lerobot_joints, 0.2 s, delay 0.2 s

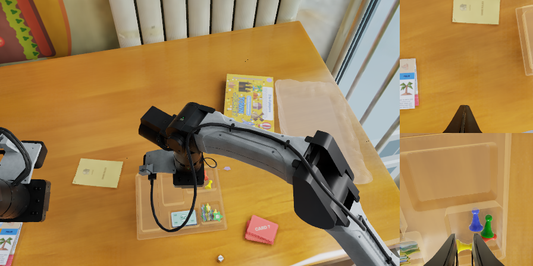R joints 44 136 122 -71 5 -34, 356 13 64, 11 -1 -99, 97 -22 11, 15. L joints 3 78 79 -70 6 17, 295 304 222, 35 -9 -93, -28 -96 -1, 0. Camera -34 85 835, 54 -14 -83, -25 -97 0
{"right_j1.pos": 44.2, "right_j2.pos": 136.1, "right_j3.pos": 121.6, "right_j4.pos": -71.3, "right_j5.pos": 4.9, "right_j6.pos": -33.7, "right_grip.pos": 15, "left_j1.pos": 2.7, "left_j2.pos": 78.3, "left_j3.pos": 79.2, "left_j4.pos": -70.4, "left_j5.pos": 6.4, "left_j6.pos": 17.5, "left_grip.pos": 0}

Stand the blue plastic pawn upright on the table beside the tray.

{"right_j1.pos": 43.0, "right_j2.pos": 143.5, "right_j3.pos": 129.8, "right_j4.pos": -74.8, "right_j5.pos": 5.4, "right_j6.pos": -36.2, "right_grip.pos": 15, "left_j1.pos": 2.7, "left_j2.pos": 78.3, "left_j3.pos": 79.2, "left_j4.pos": -70.4, "left_j5.pos": 6.4, "left_j6.pos": 17.3, "left_grip.pos": 0}
